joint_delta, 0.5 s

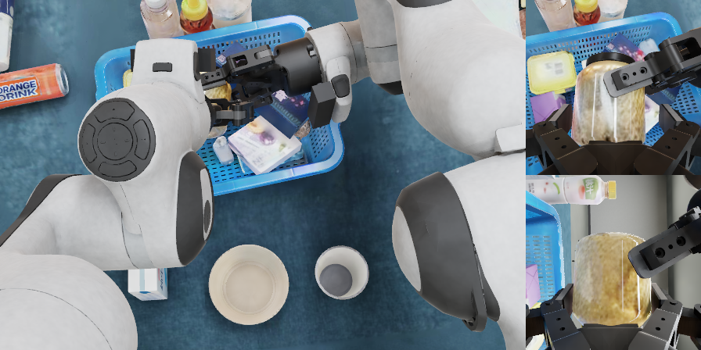R joints 15 39 -10 -106 88 81 80, 535 69 207, -23 97 1, 1 0 100, 69. L joints 12 -5 -34 -150 -22 174 -40, 509 73 222, 45 -18 -87, -14 -98 13, 85. Camera 161 22 1031, 29 -2 -96, -8 -100 0

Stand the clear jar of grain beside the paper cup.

R498497499503491493505481 L495473507497488467510501
